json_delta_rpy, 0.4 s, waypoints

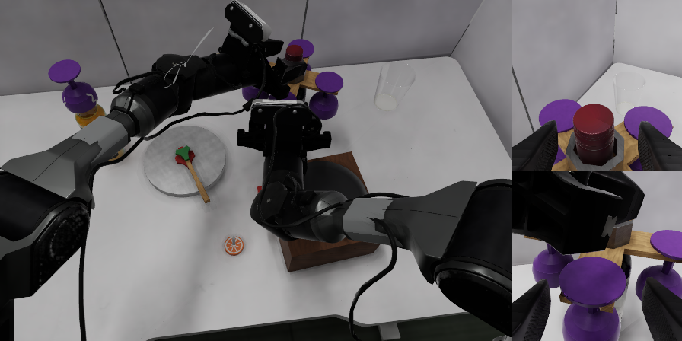R 430 -91 184, 96 -14 -24, -14 -99 2, 62. L 505 -105 231, 48 -81 -33, -86 -50 0, 55. Camera 17 1 694, 51 -5 -86, -10 -99 0

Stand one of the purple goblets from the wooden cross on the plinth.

{"right": {"position": {"x": 17.9, "y": 2.0, "z": -3.9}, "rotation": {"roll": 0.6, "pitch": -0.1, "yaw": 0.9}, "grip": 0.63}, "left": {"position": {"x": 9.9, "y": -12.4, "z": -5.9}, "rotation": {"roll": 0.2, "pitch": 0.1, "yaw": 0.7}, "grip": 0.57}}
